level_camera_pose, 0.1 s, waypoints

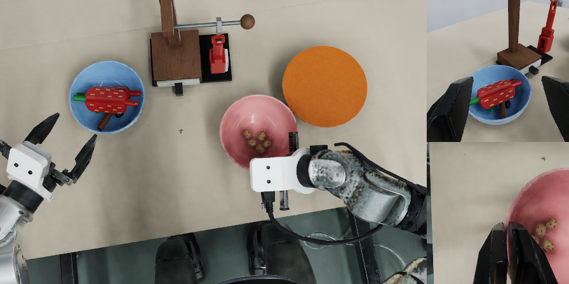R 75 739 93, -61 79 11, -4 -17 98, 4. L -207 655 142, 47 23 85, 87 6 -49, 60. Camera 816, 0 98 19, 100 0 0
R519685273439579511496483598004 L448664285547523585587506451060

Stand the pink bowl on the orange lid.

R519684273438578511496483598000 L448664285546524586587507451060
